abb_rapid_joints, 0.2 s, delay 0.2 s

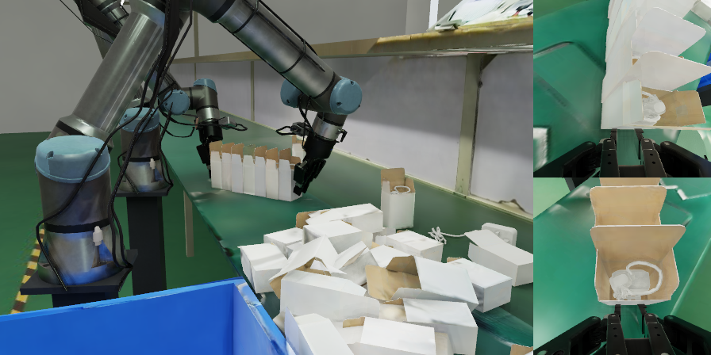R joints 113 -57 93 -114 -70 59, 459 139 32, -31 23 -92, 62 79 0, 26. L joints 98 -106 161 -147 -120 -139, 218 331 33, 11 -49 -86, -57 -74 35, 26. Camera 274 -1121 364, 7 97 -23, 100 -7 0
T_ROB_R: MoveAbsJ [112.9,-57.0,92.8,-114.0,-70.2,59.3], vmax, fine, tool0;
T_ROB_R: g_MoveTo 26.0;
T_ROB_L: MoveAbsJ [98.3,-106.0,160.6,-147.1,-119.9,-138.8], vmax, fine, tool0;
T_ROB_L: g_MoveTo 26.3;

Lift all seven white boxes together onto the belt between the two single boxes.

T_ROB_R: MoveAbsJ [113.2,-58.0,92.3,-112.6,-70.0,59.4], vmax, fine, tool0;
T_ROB_R: g_MoveTo 26.1;
T_ROB_L: MoveAbsJ [98.1,-109.1,159.5,-143.2,-120.0,-138.9], vmax, fine, tool0;
T_ROB_L: g_MoveTo 26.5;
